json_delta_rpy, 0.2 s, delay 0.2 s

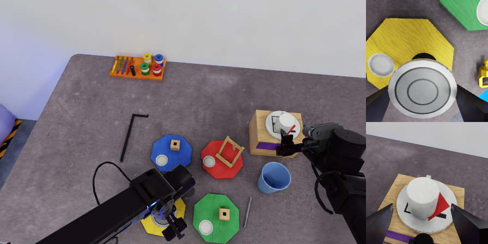R 515 -281 181, 83 24 -50, 28 -96 1, 70. L 259 72 80, -2 0 -100, -73 -68 1, 74. Camera 152 -4 782, 51 7 -86, 12 -99 -1

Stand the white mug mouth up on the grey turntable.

{"right": {"grip": 0.78}, "left": {"position": {"x": 0.5, "y": -0.1, "z": -6.9}, "grip": 0.69}}
